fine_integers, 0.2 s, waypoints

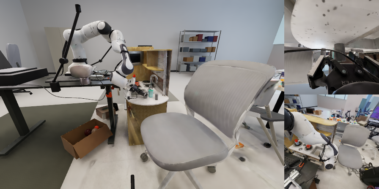R 623 -289 102, 79 25 -56, -30 95 1, 69. Camera 503 -1257 468, 9 93 -35, 100 -10 0
62288,-28910,10204,-3250,21411,1824,6866

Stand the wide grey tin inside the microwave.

62754,-29136,8980,-3002,21376,1721,6848
